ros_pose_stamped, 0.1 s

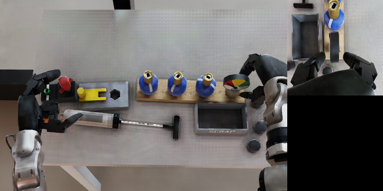R 375 -216 64, 2 47 -88, 100 -5 0, 39, tips -13 59 129, -14 106 127, -47 42 59. L 313 187 156, 50 -86 -2, 86 50 0, 96, tips 17 29 123, 16 142 132, 45 42 56. Camera 8 -4 865, 39 4 -92, 2 -100 -3
right_pose: {position: {x: 0.3749, y: -0.2155, z: 0.0637}, orientation: {x: -0.703, y: -0.668, z: -0.177, w: 0.168}}
right_gripper: {position: 0.0388}
right_thumb: {thumb_x: -0.0128, thumb_y: 0.0587, thumb_z: 0.1293}
right_index: {index_x: -0.0137, index_y: 0.1057, index_z: 0.1267}
right_middle: {middle_x: -0.0474, middle_y: 0.0421, middle_z: 0.0592}
left_pose: {position: {x: 0.3128, y: 0.1872, z: 0.1564}, orientation: {x: 0.357, y: 0.619, z: -0.347, w: 0.608}}
left_gripper: {position: 0.0960}
left_thumb: {thumb_x: 0.0171, thumb_y: 0.0293, thumb_z: 0.1232}
left_index: {index_x: 0.0164, index_y: 0.1424, index_z: 0.1317}
left_middle: {middle_x: 0.0451, middle_y: 0.0419, middle_z: 0.0555}

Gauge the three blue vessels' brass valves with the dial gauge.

right_pose: {position: {x: 0.3738, y: -0.2135, z: 0.0607}, orientation: {x: -0.700, y: -0.671, z: -0.174, w: 0.169}}
right_gripper: {position: 0.0333}
right_index: {index_x: -0.0136, index_y: 0.1050, index_z: 0.1266}
left_pose: {position: {x: 0.3129, y: 0.1873, z: 0.1565}, orientation: {x: 0.356, y: 0.619, z: -0.347, w: 0.608}}
